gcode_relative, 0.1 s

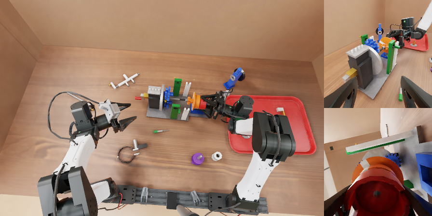R 417 -113 92, 31 95 -6, -25 2 -97, 63. L 308 191 181, 51 -85 -14, -86 -51 1, 59. Camera 36 57 868, 40 1 -92, 7 -100 2

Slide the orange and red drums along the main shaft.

T1 G91 G1 X0.1 Y1.1 Z0.0 A0.0 B0.0 C0.0 S47.9
T2 G91 G1 X0.0 Y0.0 Z0.0 A0.0 B0.0 C0.0 S60.3
